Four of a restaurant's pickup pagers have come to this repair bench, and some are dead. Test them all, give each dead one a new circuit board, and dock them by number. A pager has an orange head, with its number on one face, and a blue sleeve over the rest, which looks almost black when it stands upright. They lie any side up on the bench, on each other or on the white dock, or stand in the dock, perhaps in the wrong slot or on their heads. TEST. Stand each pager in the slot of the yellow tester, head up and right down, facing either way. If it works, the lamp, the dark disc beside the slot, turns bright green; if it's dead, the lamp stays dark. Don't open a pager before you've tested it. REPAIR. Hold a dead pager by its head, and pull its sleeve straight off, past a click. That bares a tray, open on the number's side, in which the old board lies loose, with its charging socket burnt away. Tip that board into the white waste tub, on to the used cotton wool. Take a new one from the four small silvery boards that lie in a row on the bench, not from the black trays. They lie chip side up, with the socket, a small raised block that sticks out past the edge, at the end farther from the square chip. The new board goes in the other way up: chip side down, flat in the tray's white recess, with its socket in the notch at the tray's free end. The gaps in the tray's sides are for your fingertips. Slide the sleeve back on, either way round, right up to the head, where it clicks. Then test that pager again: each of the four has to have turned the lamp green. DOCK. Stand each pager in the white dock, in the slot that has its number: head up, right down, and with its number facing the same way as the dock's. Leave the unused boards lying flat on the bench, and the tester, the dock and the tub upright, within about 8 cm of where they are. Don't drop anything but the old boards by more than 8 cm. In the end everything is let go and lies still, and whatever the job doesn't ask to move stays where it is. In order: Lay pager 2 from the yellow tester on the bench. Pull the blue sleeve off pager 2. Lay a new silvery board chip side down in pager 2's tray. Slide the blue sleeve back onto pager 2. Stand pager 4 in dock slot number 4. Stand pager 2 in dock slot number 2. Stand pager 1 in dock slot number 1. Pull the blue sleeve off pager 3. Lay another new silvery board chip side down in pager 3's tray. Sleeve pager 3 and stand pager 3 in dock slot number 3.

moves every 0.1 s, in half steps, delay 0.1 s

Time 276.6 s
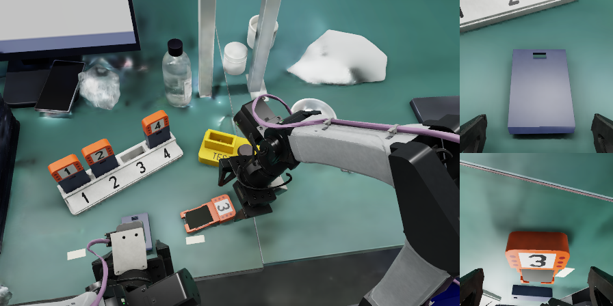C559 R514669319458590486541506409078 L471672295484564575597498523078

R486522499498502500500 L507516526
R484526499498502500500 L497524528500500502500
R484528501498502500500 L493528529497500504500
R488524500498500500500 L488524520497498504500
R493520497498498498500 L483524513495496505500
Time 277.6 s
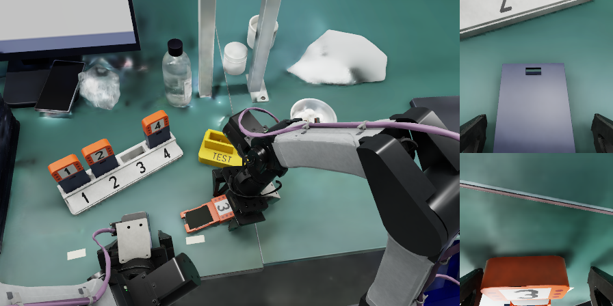C559 R511676316461590482542500409078 L471675301482563576597500523078

R495498507 L492514499
R495498507 L492512499
R497498504 L494510497
L496508497
L497506495
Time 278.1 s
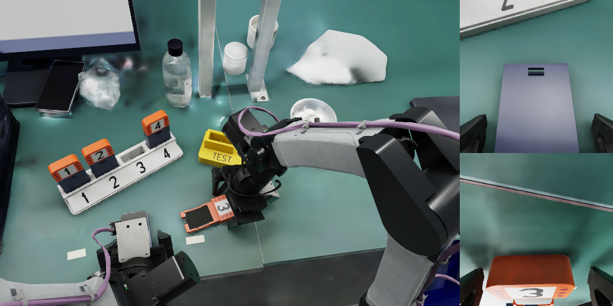C559 R511676317461590482542500409078 L470676301482563575597500524078

L496506497
L496504497
L496502497
hold
hold
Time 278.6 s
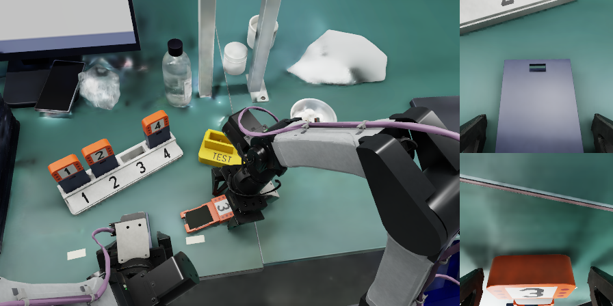C559 R511676317460590482542501409078 L470677301482564575597500523078

hold
R500500500500500500460 L500500500500500500460
R500500500500500500460 L498500500500500500460
R500500500500500500460 L500500500500500500460
R500500498500500500460 L500500500500500500460
R509494498498500498460 L500500500500500500460
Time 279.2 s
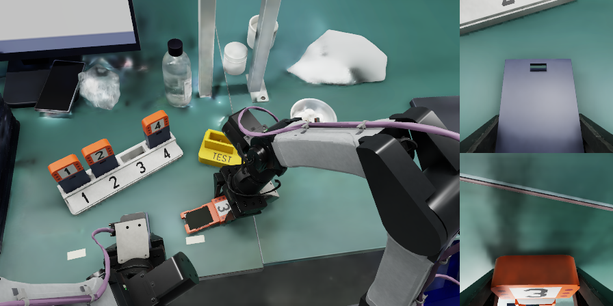C559 R511676317460590483542501409053 L469677301482564575597501523052

R515488495496498497460 L500500500500500500460
R548474495497494495490 L497498493495502505490
R580462497499488496490 L494496489490504508490
R625452505501488496490 L517490483469530514490
R654448513502490498490 L543482478448556519490
